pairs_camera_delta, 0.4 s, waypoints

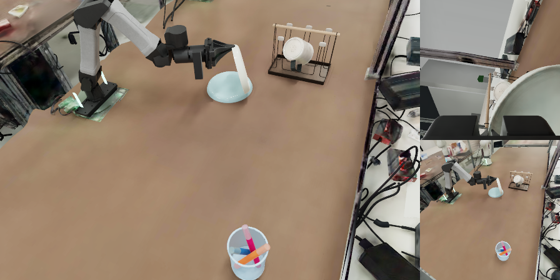R 75 -324 1036, 100 -3 -8, 7 77 63, 3. Camera 768, -10 -66 -75

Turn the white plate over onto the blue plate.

position x=+11 y=-20 z=+7 rotation rx=+9.4 ry=+1.2 rz=-6.7 grip=-3
